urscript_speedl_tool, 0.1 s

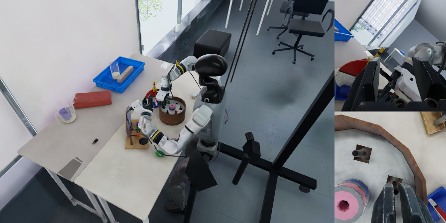R -15 882 941, -9 95 -28, -94 2 35, 6. L -102 751 871, 2 -22 97, 73 -66 -17, 35. Camera 966, 1 70 71, 100 -1 0

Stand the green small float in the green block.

speedl(in_tool([0.039, -0.005, -0.120, 0.00, 0.00, 0.00]), a=5) # right
rq_move(255) # right
speedl(in_tool([0.000, 0.000, 0.000, 0.00, 0.00, 0.00]), a=5) # left
rq_move(143) # left
